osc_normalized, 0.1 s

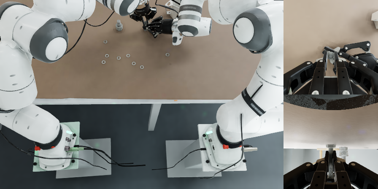R 557 -33 25, 33 85 -42, -93 36 -1, 10. L 555 -31 69, 14 -18 -97, 6 -98 19, 18. Camera -219 6 985, 37 -2 -93, 0 -100 2

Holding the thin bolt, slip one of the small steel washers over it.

[0.000, 0.002, 0.001, 0.000, 0.000, 0.000, 1.00, 0.000, 0.000, 0.000, 0.000, 0.000, 0.000, 1.00]
